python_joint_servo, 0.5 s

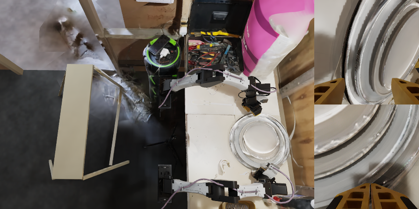R joints 0 146 119 -38 -31 -50, 577 -199 26, 37 52 -77, 83 -56 3, 0. L joints -5 134 108 -39 35 -41, 531 141 70, 30 -59 -75, 36 -65 67, 51. Camera -45 -164 1326, 0 27 -96, 100 1 0
right.servo_j([-0.008, 2.543, 2.074, -0.661, -0.541, -0.875])
right.gripper.move(0.000)
left.servo_j([-0.087, 2.346, 1.887, -0.673, 0.605, -0.717])
left.gripper.move(0.051)

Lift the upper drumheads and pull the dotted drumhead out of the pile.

right.servo_j([-0.017, 2.558, 1.979, -0.555, -0.560, -0.868])
left.gripper.move(0.050)
